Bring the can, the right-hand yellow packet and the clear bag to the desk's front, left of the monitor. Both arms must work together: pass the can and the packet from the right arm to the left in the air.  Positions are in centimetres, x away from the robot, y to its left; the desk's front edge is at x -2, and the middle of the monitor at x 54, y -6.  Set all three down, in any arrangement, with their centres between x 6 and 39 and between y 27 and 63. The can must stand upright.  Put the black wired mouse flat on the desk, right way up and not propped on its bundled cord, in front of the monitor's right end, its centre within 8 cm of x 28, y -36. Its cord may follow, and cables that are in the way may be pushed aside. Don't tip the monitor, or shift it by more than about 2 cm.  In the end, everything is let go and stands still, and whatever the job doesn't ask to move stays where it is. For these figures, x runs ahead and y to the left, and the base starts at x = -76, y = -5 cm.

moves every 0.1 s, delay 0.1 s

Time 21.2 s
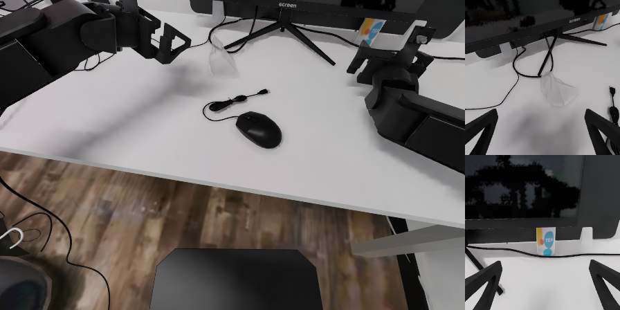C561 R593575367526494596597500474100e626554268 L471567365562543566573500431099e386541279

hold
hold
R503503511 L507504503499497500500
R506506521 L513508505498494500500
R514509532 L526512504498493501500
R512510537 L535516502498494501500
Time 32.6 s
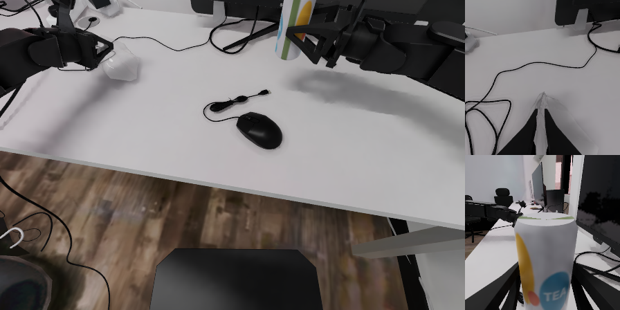C561 R528555351407496537537501593053e624537279 L425582376539546579590499456007e379540269

R496492503 L495506499
R498493502 L497505499
R498493502 L496504500
R498493502 L497504500
R499494501 L497504500
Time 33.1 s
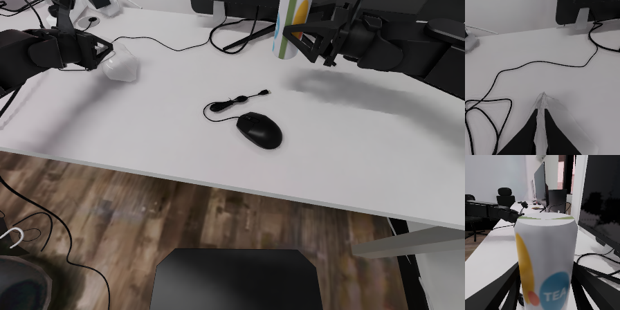C561 R527554351407496536536501593053e623537280 L425582376539547579590499456007e379540269

R500496501 L498504499
R501497501 L498503499
R501497501
R501498501
hold
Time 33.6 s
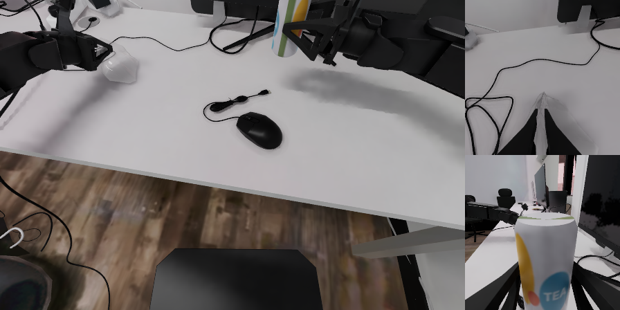C561 R527553351407496535535500594053e623536280 L424583376539547579590499457007e379540269

hold
hold
L500500500500500500539
L500500500500500500539
L500500500500500500530
L500500500500500500509
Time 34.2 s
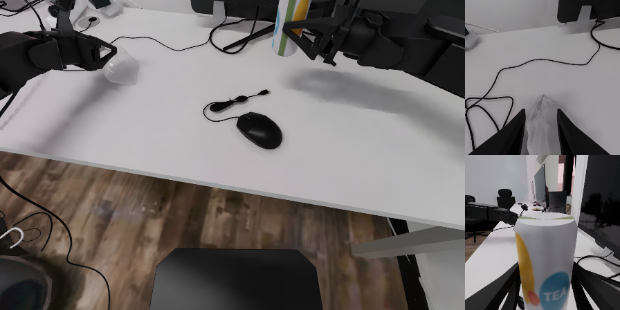C561 R527553351407495535536500593053e623536280 L424583376539547579590499457040e379540269

hold
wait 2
L500487496
L501474491
L509458485500503501500
L523446482501507500500
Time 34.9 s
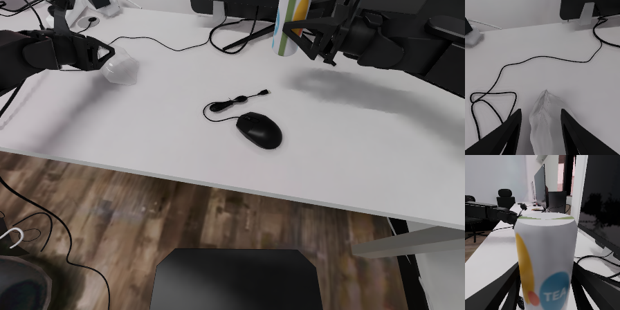C561 R527553351407495536536500593053e623536280 L423582374537550578591499458044e378538267

L535446487503511499507
L539458489503512499507
L537472490501511499505
L540475490501512499506
L542473491502512499506
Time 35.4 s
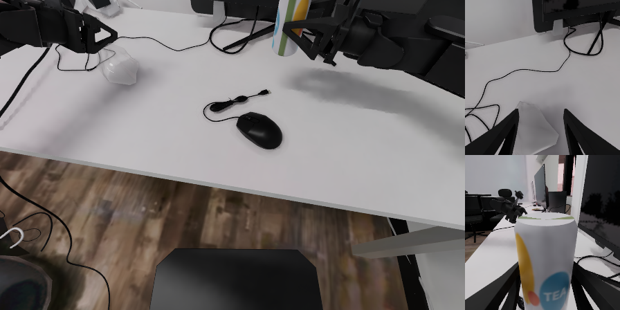C561 R527553351407495536536500593053e623536280 L434567368546551573584500446052e376533265

L544474492501512499500
L549475490501514499506
L548475490501514499505
L545476490501513499500
L545476490501513499506
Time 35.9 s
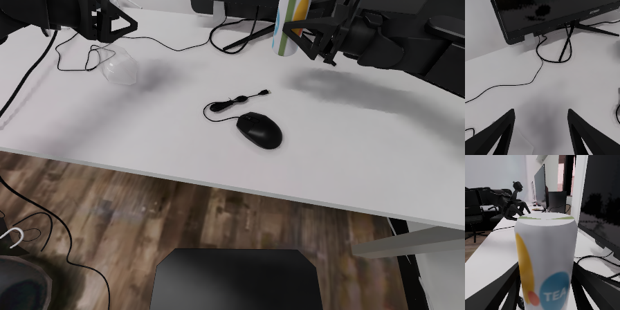C561 R527553351407495536536500593053e623536280 L451558364559551562572500431060e379532271

L545477489501513500506
L544477489501513500500
L545478488501514500506
L545479488500514500506
L544480488500513500500
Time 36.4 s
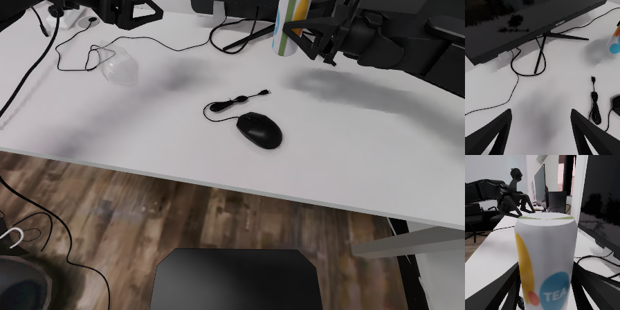C561 R527553351407495536536500593053e623536280 L466552360569551551560500420068e383531277

L542480489501512500506
L541480488500512500506
L541481488500513501500
L541480489501513501506
L540481490500512500505
